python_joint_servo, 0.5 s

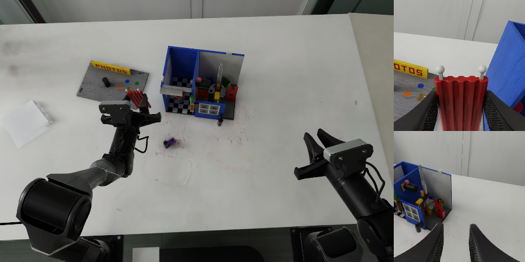R joints 17 32 -35 -2 30 3, 223 -231 305, 89 25 -38, 27 -96 -1, 25. L joints -25 98 -29 -19 -47 -6, 405 191 142, 94 -11 -32, -6 -98 17, 45. Camera 4 38 957, 35 -2 -94, -3 -100 1
right.servo_j([0.305, 0.558, -0.610, -0.031, 0.522, 0.047])
right.gripper.move(0.025)
left.servo_j([-0.428, 1.710, -0.514, -0.329, -0.817, -0.106])
left.gripper.move(0.045)

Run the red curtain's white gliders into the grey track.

left.servo_j([-0.488, 1.816, -0.540, -0.354, -0.962, 0.035])
left.gripper.move(0.000)
